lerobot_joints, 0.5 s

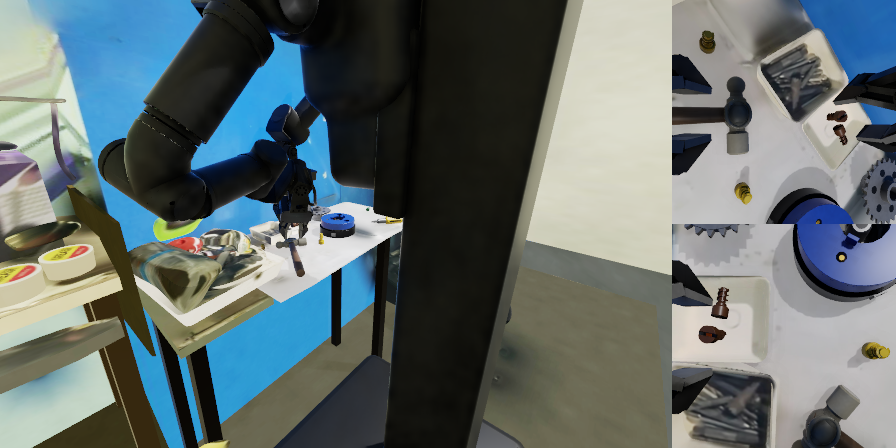R joints 85 -159 -45 -90 18 -18 41, 381 -97 64, 0 0 -100, -7 100 0, 54. L joints -15 40 -68 -129 74 47 66, 220 15 69, 44 -24 -86, -57 -82 -6, 35. Camera -402 537 393, 62 -70 -35, -75 -66 0
{"right_j1.pos": 85.3, "right_j2.pos": -159.0, "right_j3.pos": -44.8, "right_j4.pos": -90.0, "right_j5.pos": 17.6, "right_j6.pos": -17.5, "right_j7.pos": 41.5, "right_grip.pos": 51, "left_j1.pos": -15.4, "left_j2.pos": 39.8, "left_j3.pos": -68.2, "left_j4.pos": -129.1, "left_j5.pos": 74.0, "left_j6.pos": 47.1, "left_j7.pos": 65.8, "left_grip.pos": 33}

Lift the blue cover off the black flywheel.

{"right_j1.pos": 84.4, "right_j2.pos": -157.8, "right_j3.pos": -44.8, "right_j4.pos": -91.3, "right_j5.pos": 17.6, "right_j6.pos": -17.7, "right_j7.pos": 41.8, "right_grip.pos": 60, "left_j1.pos": -15.4, "left_j2.pos": 39.8, "left_j3.pos": -68.2, "left_j4.pos": -129.1, "left_j5.pos": 74.0, "left_j6.pos": 47.1, "left_j7.pos": 65.8, "left_grip.pos": 33}
